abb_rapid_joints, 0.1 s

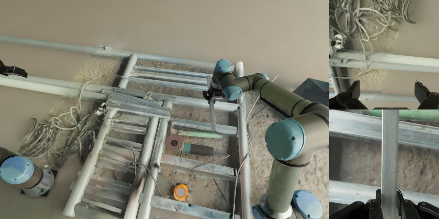R joints 112 -66 90 -119 -92 18, 557 -269 135, 8 1 -100, -8 100 0, 26. L joints 74 -127 112 -104 -82 -15, 375 700 429, 50 1 -87, -3 100 0, 88. Camera -221 -70 1110, 57 7 -82, 12 -99 0
T_ROB_R: MoveAbsJ [112.1,-65.6,90.0,-119.1,-91.8,18.1], vmax, fine, tool0;
T_ROB_R: g_MoveTo 26.0;
T_ROB_L: MoveAbsJ [73.5,-126.8,111.7,-104.2,-81.6,-14.7], vmax, fine, tool0;
T_ROB_L: g_MoveTo 87.6;

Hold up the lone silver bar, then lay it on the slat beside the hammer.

T_ROB_R: MoveAbsJ [116.6,-62.5,80.2,-111.7,-92.6,29.5], vmax, fine, tool0;
T_ROB_R: g_MoveTo 0.2;
